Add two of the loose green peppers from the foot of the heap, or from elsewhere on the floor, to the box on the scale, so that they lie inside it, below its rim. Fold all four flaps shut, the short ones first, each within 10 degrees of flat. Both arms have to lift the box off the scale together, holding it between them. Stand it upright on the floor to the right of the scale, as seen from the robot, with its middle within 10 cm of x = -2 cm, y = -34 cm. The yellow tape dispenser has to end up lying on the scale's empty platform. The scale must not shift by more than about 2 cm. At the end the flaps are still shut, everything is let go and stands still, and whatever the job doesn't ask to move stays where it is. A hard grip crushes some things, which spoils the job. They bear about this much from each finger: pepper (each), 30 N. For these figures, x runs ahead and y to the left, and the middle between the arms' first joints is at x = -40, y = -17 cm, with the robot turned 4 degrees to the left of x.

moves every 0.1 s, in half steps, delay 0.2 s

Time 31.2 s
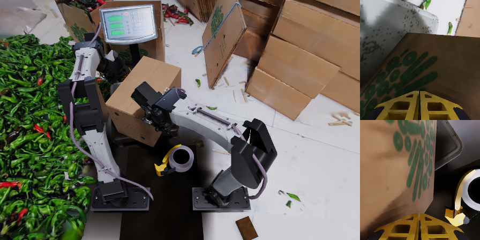C557 R476669357482590540587533464000 L443669417552577536572437530000

R491492520506514504500 L534504504501516488500
R507498516504514496500 L501510512500508496500
R511474515504512496500 L499494512498506496500
R515452513506512496500 L499478514498506496500
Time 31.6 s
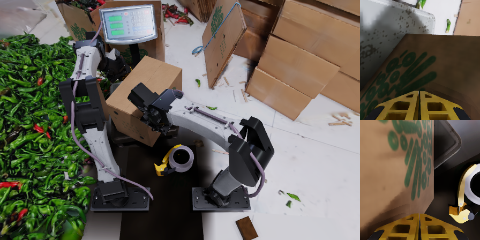C557 R475669356484590540583534456000 L444669418554577535574437524000

R520410511508510498540 L493452518502506496500
R524380511510510500540 L487434521504506496500
R532376534506488492540 L483434523506506496540
R539386558505466484531 L481442523506506496540
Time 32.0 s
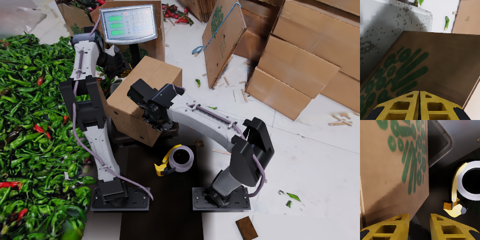C557 R478662354488592537584530455029 L444663418555578531574438525000

R544432580497438472521 L472450501518518503540
R538476592492416464506 L461454480530530509531
R532506594490400465500 L456466450533546520520
R530512592489390473500 L459462430541558528505
